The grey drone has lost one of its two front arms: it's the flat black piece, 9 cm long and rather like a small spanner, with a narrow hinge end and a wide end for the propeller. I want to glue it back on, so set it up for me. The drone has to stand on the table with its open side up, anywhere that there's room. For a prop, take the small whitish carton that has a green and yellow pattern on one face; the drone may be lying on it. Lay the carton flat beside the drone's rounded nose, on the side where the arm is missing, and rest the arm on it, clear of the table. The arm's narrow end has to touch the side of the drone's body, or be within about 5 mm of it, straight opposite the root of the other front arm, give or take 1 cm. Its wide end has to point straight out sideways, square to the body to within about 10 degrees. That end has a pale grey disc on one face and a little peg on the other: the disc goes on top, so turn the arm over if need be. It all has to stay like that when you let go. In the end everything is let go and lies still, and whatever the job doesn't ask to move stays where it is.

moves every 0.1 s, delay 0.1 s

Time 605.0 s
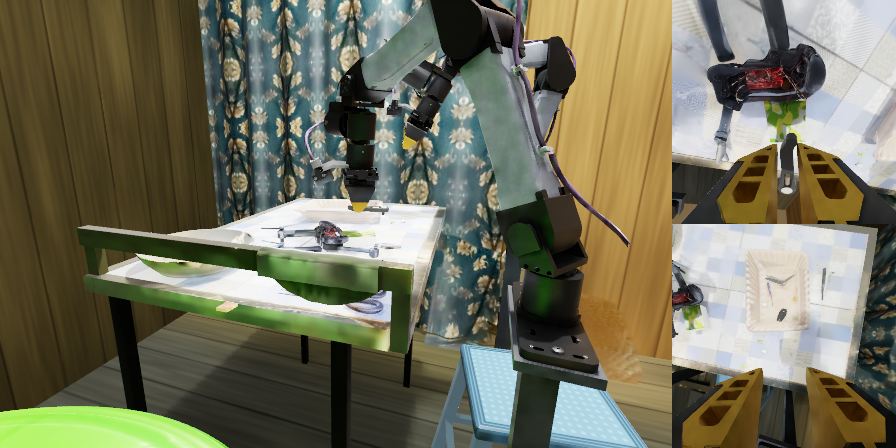C513 R546504502448586501510505599038 L511535434496600508493492599015

R512492507503502500500 L501504496498498500490
R511493507503502500500 L501503497
R511494506503502499500 L500501498
R510495506503502499500 L500501498
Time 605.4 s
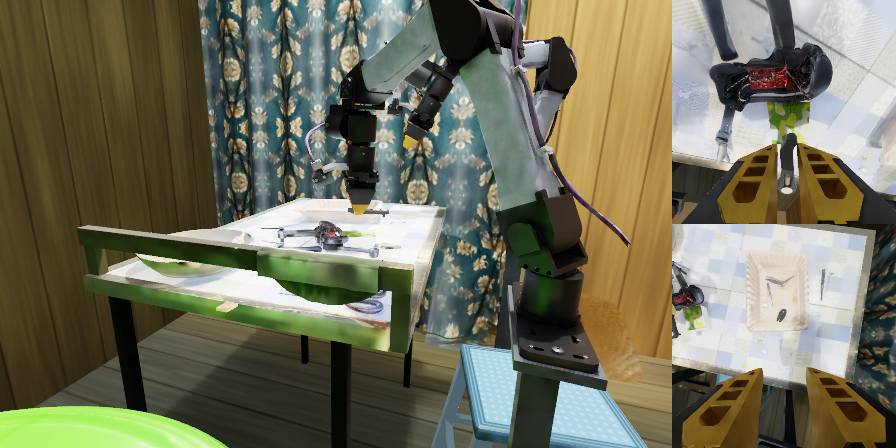C513 R547504502448585502510505599038 L511536434495600506492493599015

R510495506503502499500 L501501498
R509495506503502499500 L501501498
R509495506503502499500
R509495506503502499500
R509495506503502499500
R508495505503502499500
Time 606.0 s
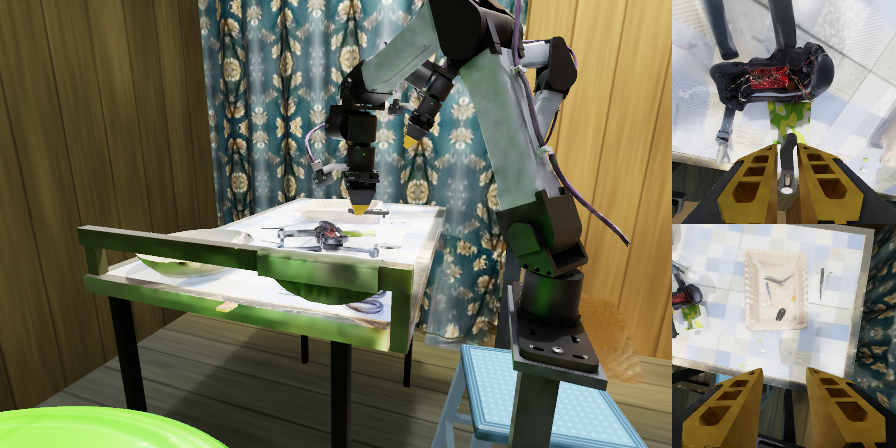C513 R547504502448586502511504599038 L511536433496600506491494599015

R508495505503502499500
R508495505
R508495505
R508495505
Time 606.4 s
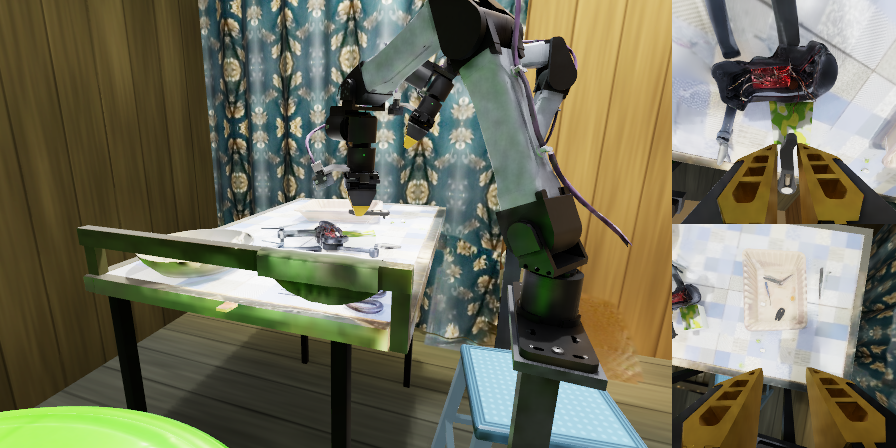C513 R548504502449586503511503599038 L511536433496600505491494599015

R507494504
R505495503
R503497502
R502500501
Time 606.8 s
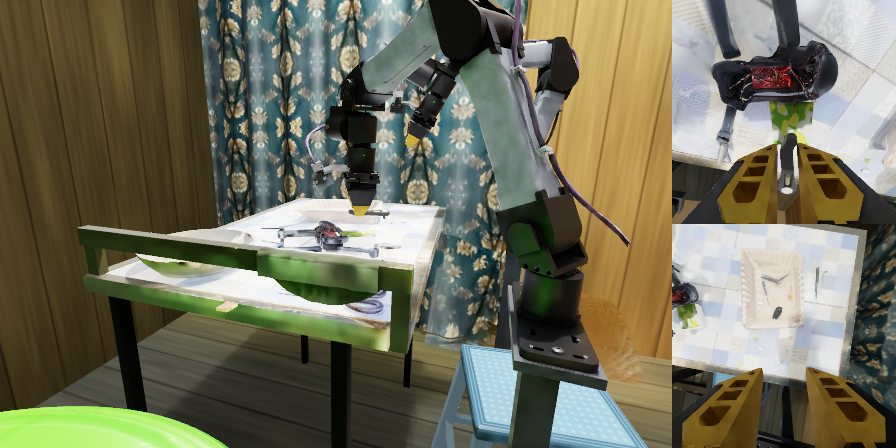C513 R549502503449586505512502599038 L511536433496600505491494599015

R501500501
hold
L499503501499500500490
L499508501498500499490
L499514502497500498490
L499519502496500497490
L499521502495500497490
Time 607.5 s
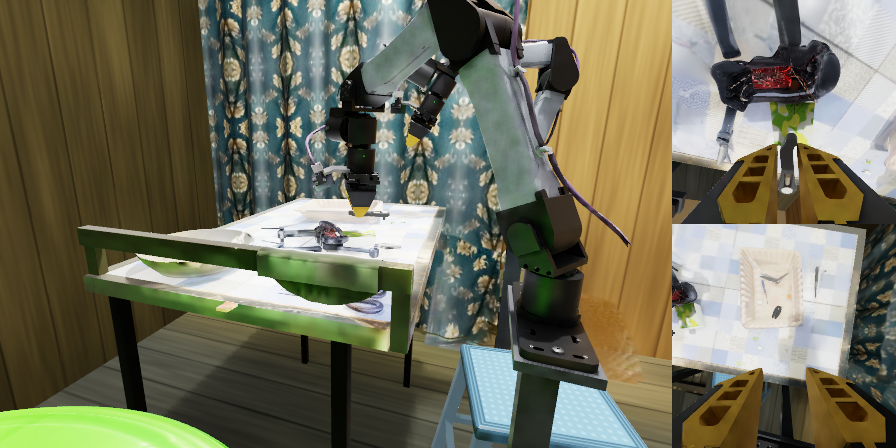C513 R549503503449586505512501599038 L511539433497600503491497600015

L499515503497500498490
L498511504498500499490
L497509505
L497511505498500499490
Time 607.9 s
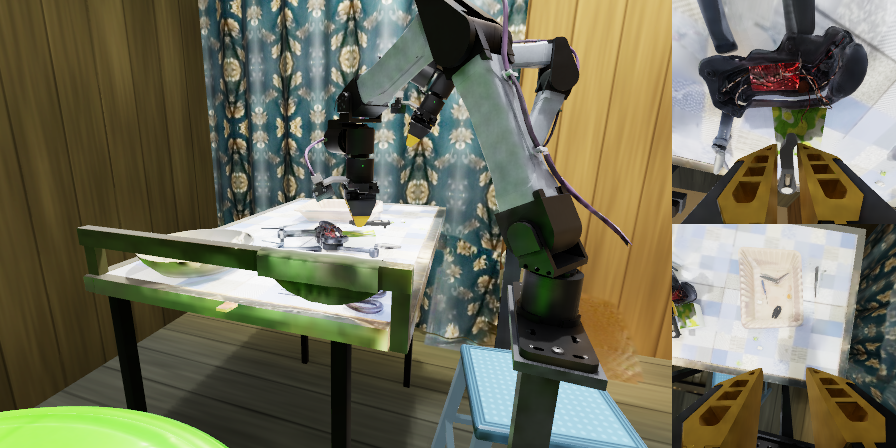C513 R549503503449586505512501599038 L512543432499600500491500600015

L496511505
L496511505498500499490
L496509506
L495505506
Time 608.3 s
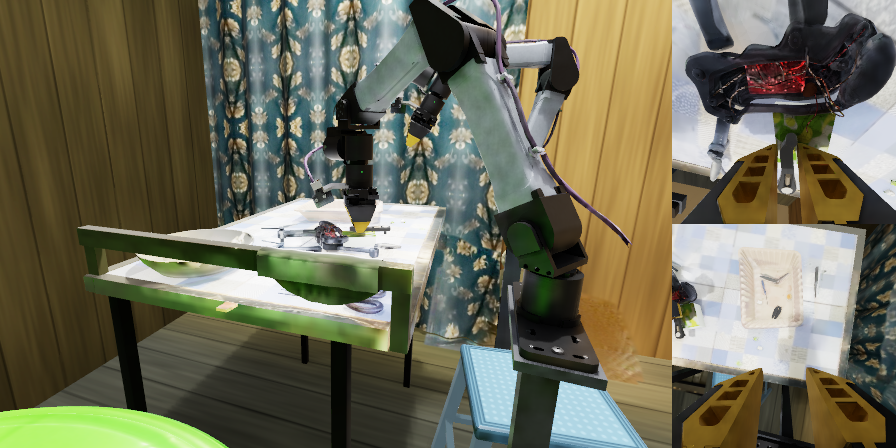C513 R549502503449586505512501599038 L512546432501600497491503600015

L495503506
L496502506
L496502506
L496502506
L496502506
L496502506
L496502506
L496502506
L496502506
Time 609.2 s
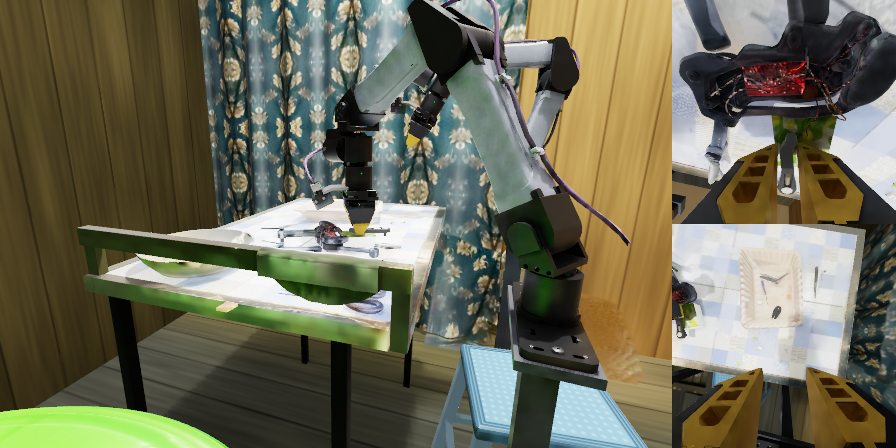C513 R549502503449586505512501599038 L511546432500600497491503600015

L497501504
L498500502
hold
hold
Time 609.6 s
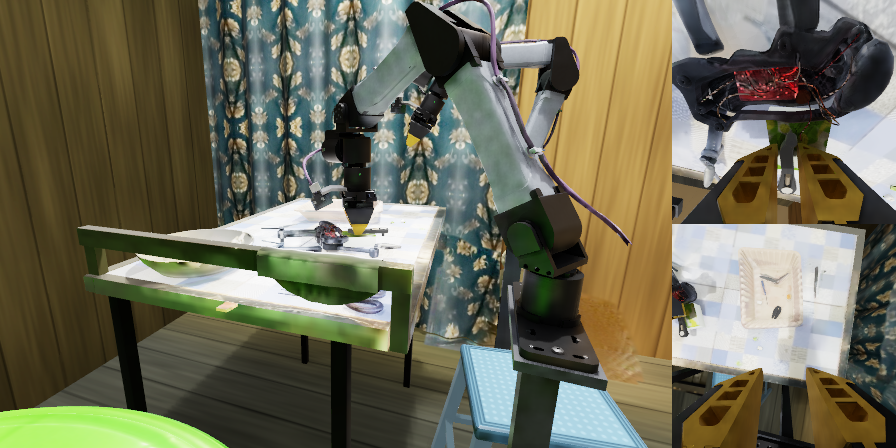C513 R549502503449586505512501599038 L511547433500600498491502600015

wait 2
L498501500
L498501500499499499490
L496502500
L495502499
L496502496499498499490
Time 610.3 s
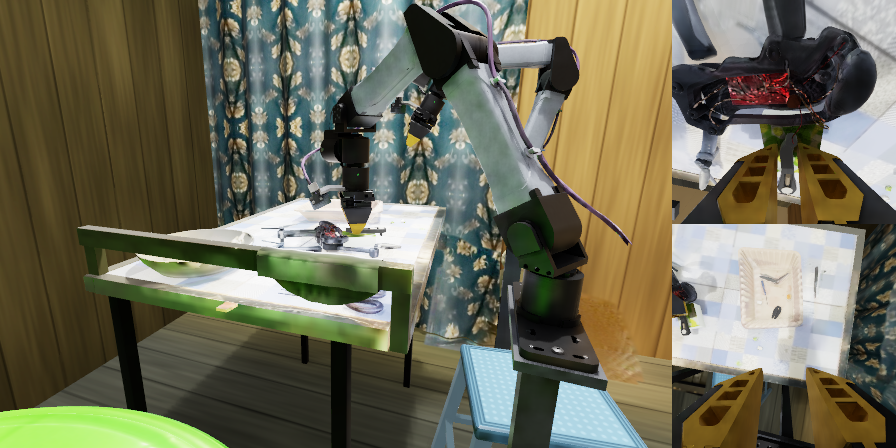C513 R549502503449586505512501599038 L510547435500600498491502600015

L497501495
L498501495
L498501495
L498501495
L498501495
L498501495
L499501496
L500500497
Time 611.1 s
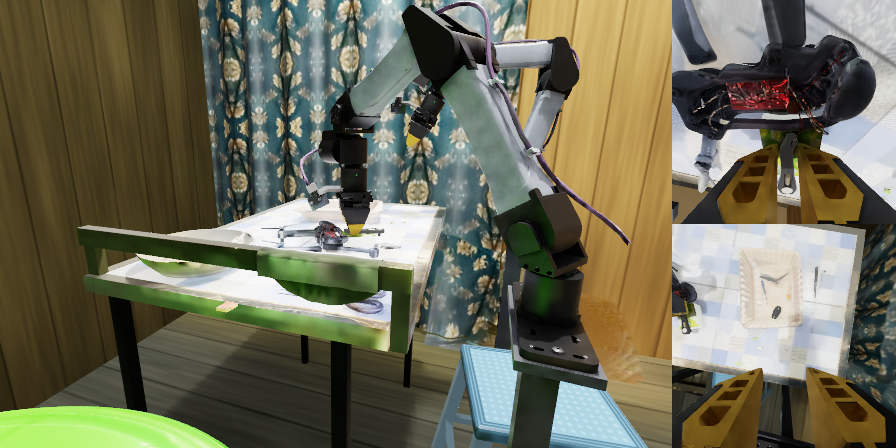C513 R549502503449586505512501599038 L509547434500600498490502599015

L502500498
L502500498
L502500498
L502500498
L502500498
L502500498
L502500498
L502500498
L502500498
L502500498
L502500498
L501500498
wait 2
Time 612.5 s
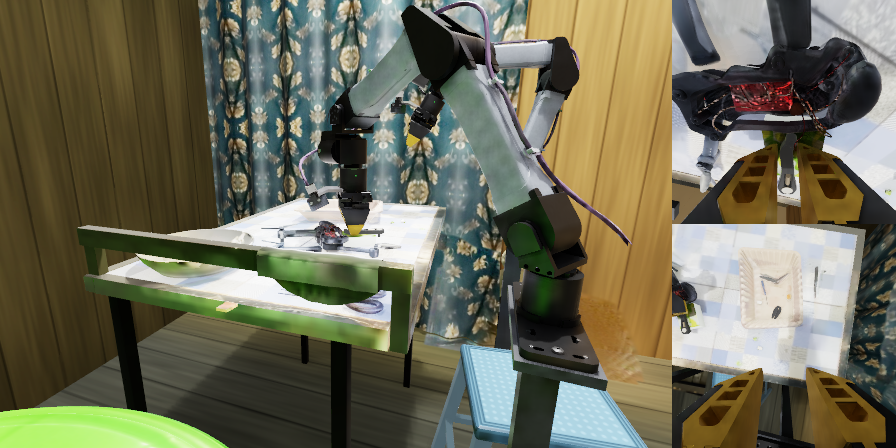C513 R549502503449586505512501599038 L509547434500600497489503599015

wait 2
L500500500500500500518
L501500500500500500518
L500500500500500500514
hold
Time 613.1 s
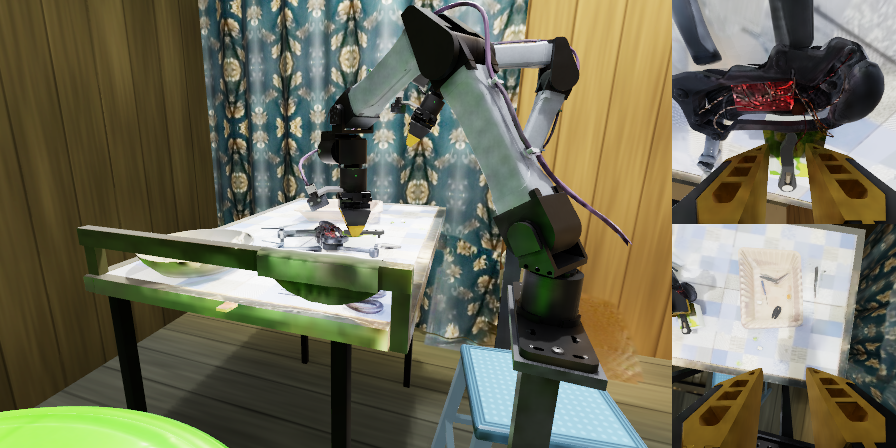C513 R549502503449586505512501599038 L509547434500600497489503599031

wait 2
L500496500501500501500
L500492500
L500480501503500502500
L500468501504500503500
L500450502504500502500
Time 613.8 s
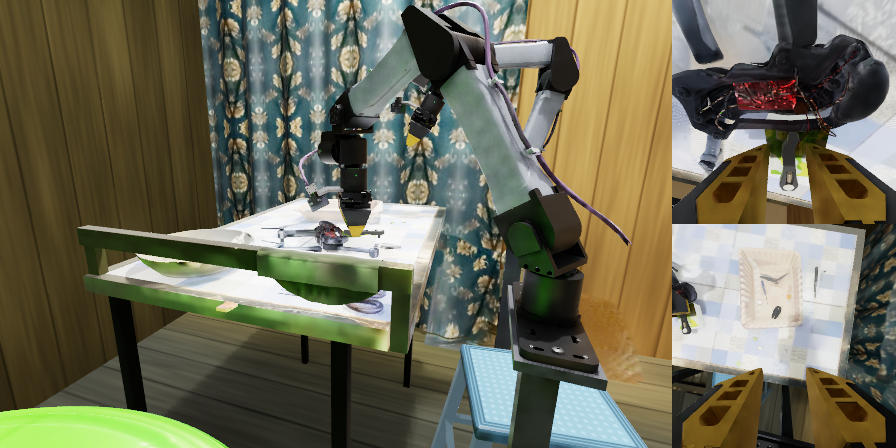C513 R549502503449586505512501599038 L509547433501600496489504599031

L499433503503500502500
L499434502502500502500
L503444497500500500500
L507467490
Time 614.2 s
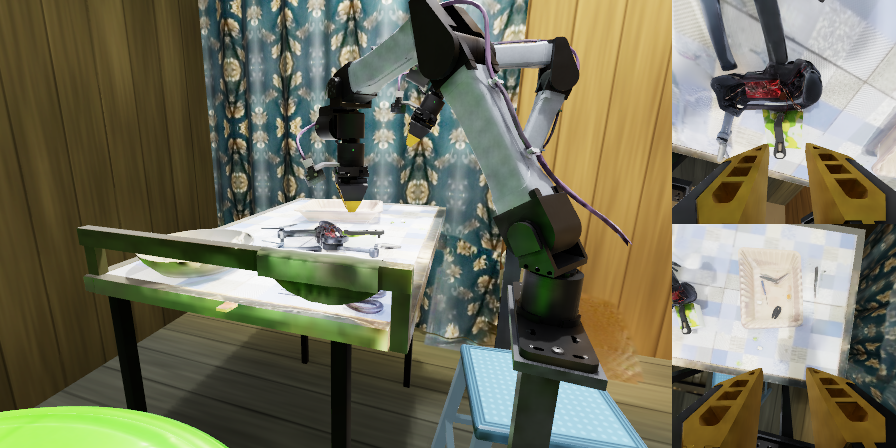C513 R549502503449586505512501599038 L507531437499600499489501599031

L507480490
L506489492
L503490496
L501490499
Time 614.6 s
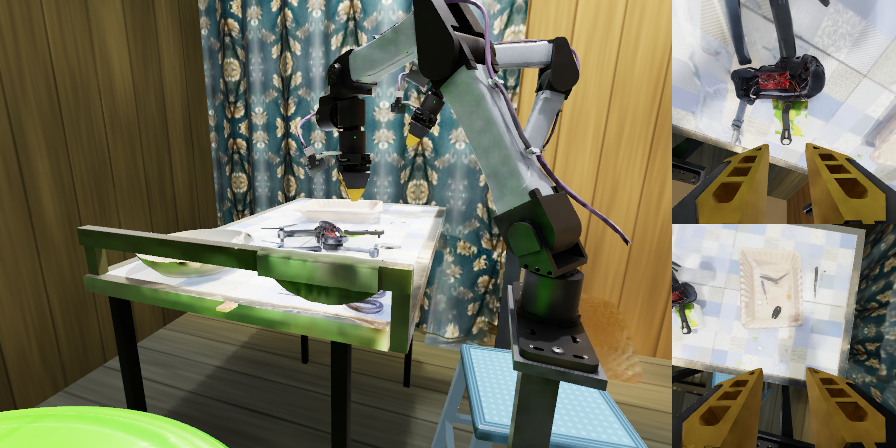C513 R549502503449586505512501599038 L509529434502600495489505599031

L501490500
L500490501
L500490501
L500490501503500502500
L500490501503500502500
L500490501503500502500
L500490501503500502500
L500490501503500502500
L500491501503500502500
L500491501503500502500
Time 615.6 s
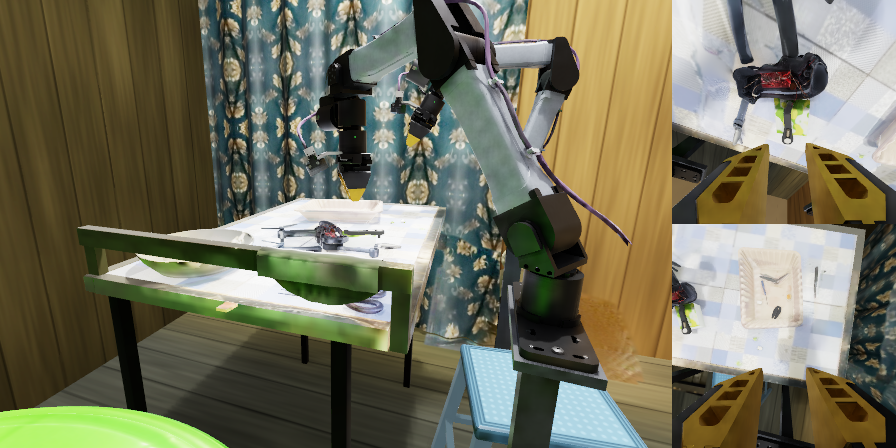C513 R549502503449586505512501599038 L509528434502600495489505599031

L500492501
L500495501
L500496501
L500496501
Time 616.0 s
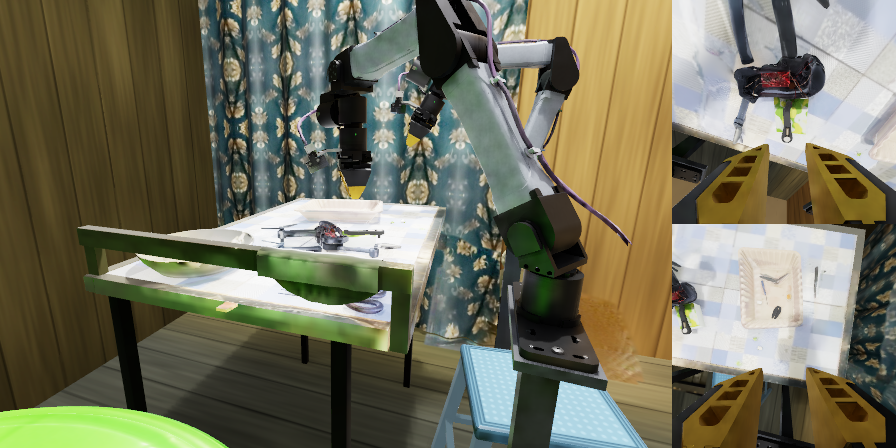C513 R549502503449586505512501599038 L509527434501600496489504599031

L500496501
L500496501
L500496501
L500496501
L500497501
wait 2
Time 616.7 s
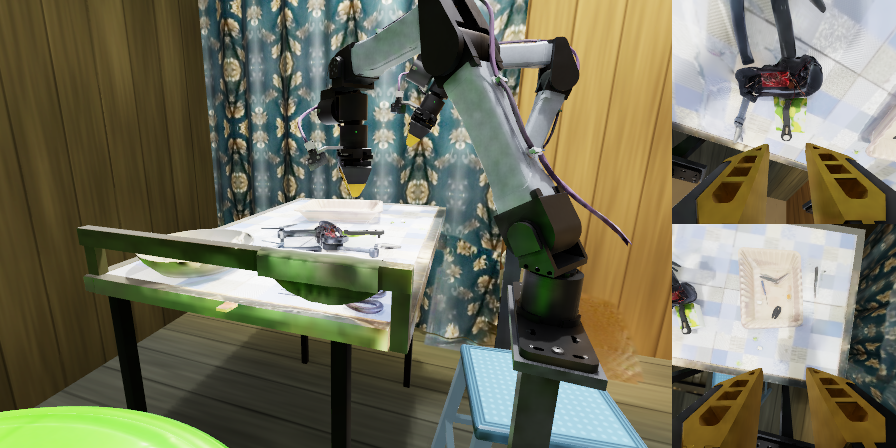C513 R549502503449586505512501599038 L509526434500600497489503599031

hold
hold
hold
hold
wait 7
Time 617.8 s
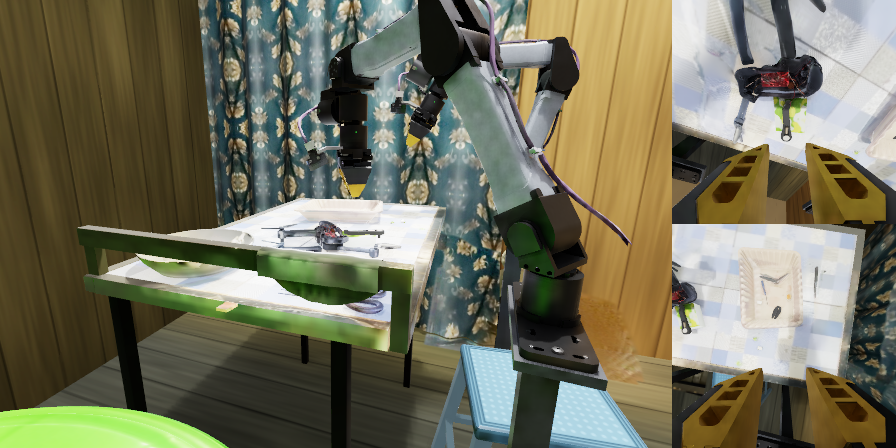C513 R549502503449586505512501599038 L509526434500600497489503599031

done
